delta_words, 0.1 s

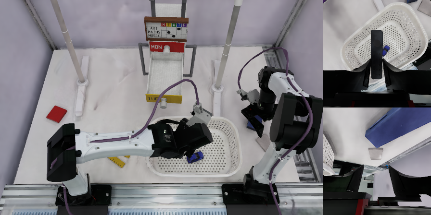R 398 865 412, 11 97 -20, 88 0 48, 80. L 73 790 328, 35 75 57, 81 6 -58, 35. Camera 944, -2 86 51, 100 2 0

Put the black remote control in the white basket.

R right 0 tipaway 0 open 1 L left 9 down 21 away 3 tipaway 1 tipright 3 close 35
